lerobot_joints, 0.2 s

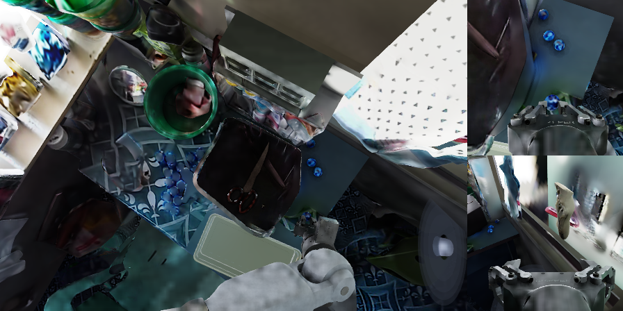R joints -143 48 110 121 55 -31 -50, 297 -458 288, 75 33 -57, 38 -92 -3, 102. L joints 150 54 -91 -112 -153 17 -59, 428 77 92, 24 -5 -97, -22 -98 0, 20. Camera 562 232 986, 6 7 -100, 0 -100 -7
{"right_j1.pos": -142.6, "right_j2.pos": 48.3, "right_j3.pos": 110.3, "right_j4.pos": 120.8, "right_j5.pos": 55.1, "right_j6.pos": -30.9, "right_j7.pos": -49.7, "right_grip.pos": 100, "left_j1.pos": 150.1, "left_j2.pos": 53.6, "left_j3.pos": -90.8, "left_j4.pos": -111.7, "left_j5.pos": -153.3, "left_j6.pos": 16.8, "left_j7.pos": -58.7, "left_grip.pos": 19}

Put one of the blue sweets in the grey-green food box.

{"right_j1.pos": -142.6, "right_j2.pos": 48.3, "right_j3.pos": 110.3, "right_j4.pos": 120.8, "right_j5.pos": 55.1, "right_j6.pos": -30.9, "right_j7.pos": -49.7, "right_grip.pos": 100, "left_j1.pos": 149.9, "left_j2.pos": 49.8, "left_j3.pos": -90.2, "left_j4.pos": -116.8, "left_j5.pos": -151.9, "left_j6.pos": 16.4, "left_j7.pos": -59.8, "left_grip.pos": 8}
